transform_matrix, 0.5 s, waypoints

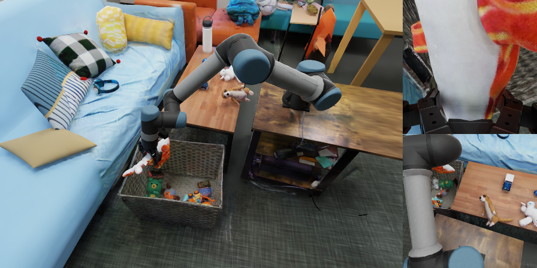R 660 510 -12, 9 22 -97, -95 32 -1, 62. Camera 246 1010 880, 18 -63 -76, -96 -28 0
matrix: -0.313 -0.946 0.087 0.660 -0.919 0.325 0.223 0.510 -0.239 -0.011 -0.971 -0.012; gripper: 0.062

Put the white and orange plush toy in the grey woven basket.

matrix: -0.348 -0.931 0.111 0.663 -0.888 0.365 0.279 0.520 -0.300 -0.001 -0.954 -0.192; gripper: 0.022
